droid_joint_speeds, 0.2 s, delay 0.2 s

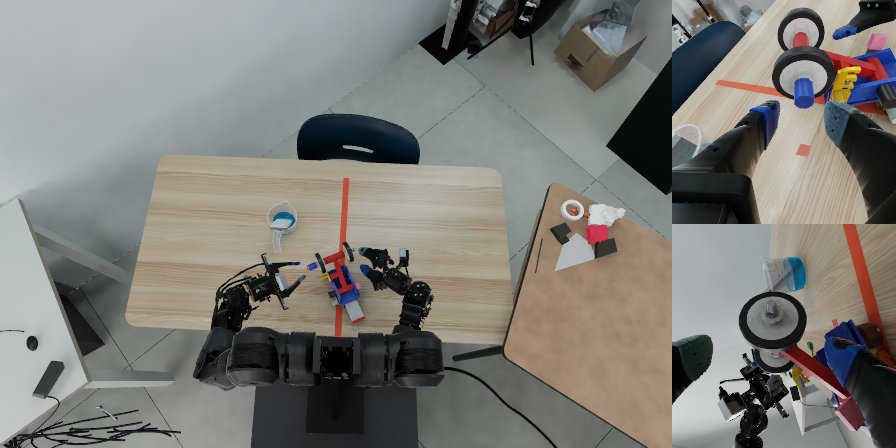R joints 0 -1 21 71 78 8 -69, 292 -69 129, 58 77 -26, -28 -10 -95, 82. L joints 7 -35 14 72 24 -34 -48, 252 113 140, 49 -84 -25, -85 -39 -35, 32. Camera -41 -6 1324, 35 1 -94, 2 -100 -1

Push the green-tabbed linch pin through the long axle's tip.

[0.00, 0.00, 0.00, 0.00, 0.00, 0.00, 0.00, 0.11, -0.03, 0.01, 0.02, -0.02, 0.00, 0.00, 0.00, 0.65]
